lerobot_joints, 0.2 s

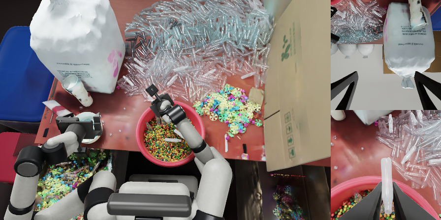R joints -6 14 -33 -131 3 81 -13, 456 39 182, 49 45 -75, 71 -71 3, 17. L joints 46 71 124 -142 11 -67 -76, 279 257 447, 80 4 -60, -4 100 2, 89. Camera 5 -41 1182, 38 3 -92, 4 -100 -1
{"right_j1.pos": -6.2, "right_j2.pos": 14.2, "right_j3.pos": -33.2, "right_j4.pos": -131.1, "right_j5.pos": 2.6, "right_j6.pos": 81.3, "right_j7.pos": -13.3, "right_grip.pos": 19, "left_j1.pos": 45.9, "left_j2.pos": 71.4, "left_j3.pos": 124.4, "left_j4.pos": -142.2, "left_j5.pos": 11.0, "left_j6.pos": -67.0, "left_j7.pos": -75.7, "left_grip.pos": 99}

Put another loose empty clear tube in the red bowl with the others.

{"right_j1.pos": -7.5, "right_j2.pos": 24.2, "right_j3.pos": -34.7, "right_j4.pos": -136.8, "right_j5.pos": 4.8, "right_j6.pos": 79.7, "right_j7.pos": -18.1, "right_grip.pos": 2, "left_j1.pos": 45.9, "left_j2.pos": 71.4, "left_j3.pos": 124.4, "left_j4.pos": -142.2, "left_j5.pos": 11.0, "left_j6.pos": -67.0, "left_j7.pos": -75.7, "left_grip.pos": 99}
